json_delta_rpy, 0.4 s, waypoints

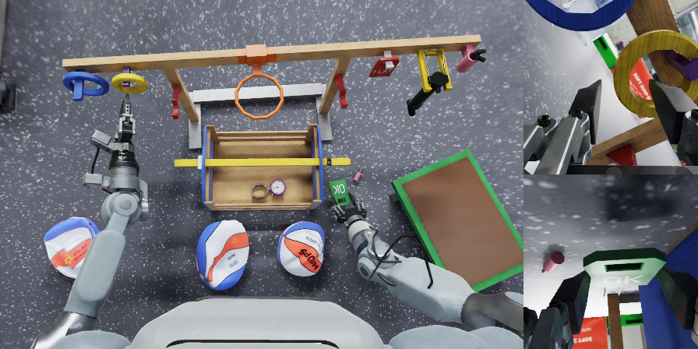R 363 -264 50, 74 15 -66, -17 98 4, 56. L 568 359 349, 100 5 1, 2 -50 86, 40. Camera 155 -8 1213, 24 1 -97, 0 -100 -1

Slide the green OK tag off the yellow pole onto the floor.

{"right": {"position": {"x": -2.3, "y": -0.7, "z": -22.5}, "rotation": {"roll": -2.0, "pitch": -1.0, "yaw": 0.5}, "grip": 0.43}, "left": {"position": {"x": -0.2, "y": 0.0, "z": -0.1}, "rotation": {"roll": 0.0, "pitch": 0.0, "yaw": -0.1}, "grip": 0.40}}
